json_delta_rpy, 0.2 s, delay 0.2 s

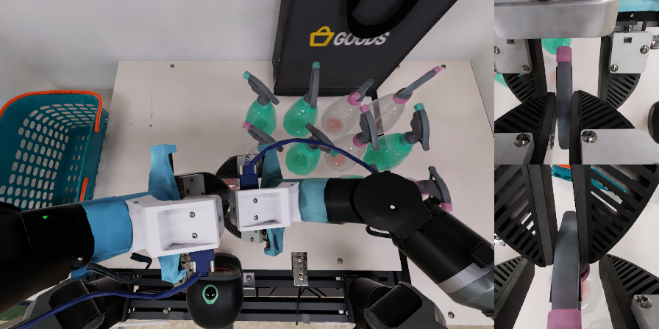R 197 16 188, 11 79 -61, 96 7 26, 59. L 188 21 234, 28 -56 -78, -95 -7 -30, 12. Camera 140 -26 583, 28 1 -96, 1 -100 -1

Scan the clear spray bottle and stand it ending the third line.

{"right": {"position": {"x": 0.1, "y": -0.4, "z": 0.2}, "rotation": {"roll": 0.1, "pitch": 0.2, "yaw": -0.3}, "grip": 0.00}, "left": {"position": {"x": -1.2, "y": -0.3, "z": -0.5}, "rotation": {"roll": 0.0, "pitch": 0.0, "yaw": -0.3}, "grip": 0.00}}
